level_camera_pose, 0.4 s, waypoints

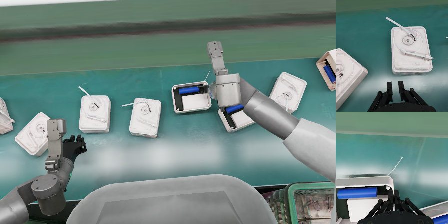R 138 861 371, -5 91 41, 99 -1 15, 2. L -290 848 194, -4 71 70, 100 -1 7, 13. Camera 921, 0 95 31, 100 0 0
R534715343495591541599499515002 L427712298496571570600499507013

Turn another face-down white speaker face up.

R532711339491576564599500514000 L427712298496571570600499507014
